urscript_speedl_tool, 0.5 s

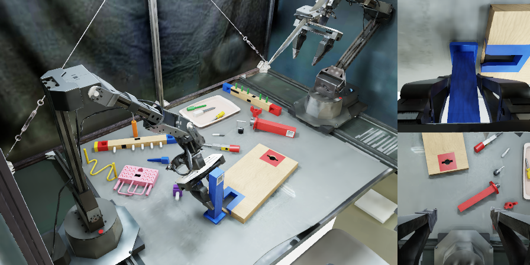R 335 453 989, -34 90 -27, -62 1 78, 63. L 45 695 611, 37 87 -33, 67 0 75, 32. Camera 755, 0 60 80, 100 0 0

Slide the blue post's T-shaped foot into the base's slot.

speedl(in_tool([0.000, 0.000, 0.000, 0.00, 0.00, 0.00]), a=5) # right
rq_move(0) # right
speedl(in_tool([0.000, 0.011, 0.000, -0.02, 0.02, 0.01]), a=5) # left
rq_move(255) # left
